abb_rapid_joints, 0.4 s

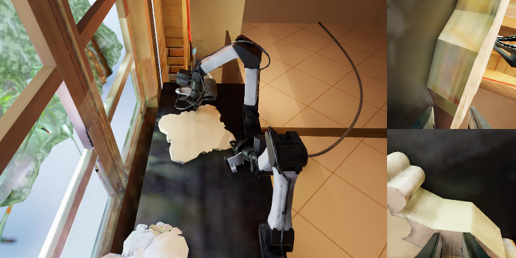R joints -15 97 58 -47 1 6, 289 -390 47, 8 -3 -100, -36 -93 0, 18. L joints -88 121 45 50 -31 -117, 102 -152 34, 55 -74 -39, 40 -18 90, 28. Camera 256 606 936, 3 -69 -72, -100 -4 0
T_ROB_R: MoveAbsJ [-15.0,96.7,58.0,-46.6,0.6,5.8], vmax, fine, tool0;
T_ROB_R: g_MoveTo 17.9;
T_ROB_L: MoveAbsJ [-88.2,121.5,44.8,49.7,-31.5,-117.3], vmax, fine, tool0;
T_ROB_L: g_MoveTo 28.3;

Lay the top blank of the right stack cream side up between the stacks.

T_ROB_R: MoveAbsJ [-15.0,97.5,55.1,-42.0,0.7,5.8], vmax, fine, tool0;
T_ROB_R: g_MoveTo 17.2;
T_ROB_L: MoveAbsJ [-87.5,121.5,44.3,52.1,-29.8,-115.6], vmax, fine, tool0;
T_ROB_L: g_MoveTo 27.4;
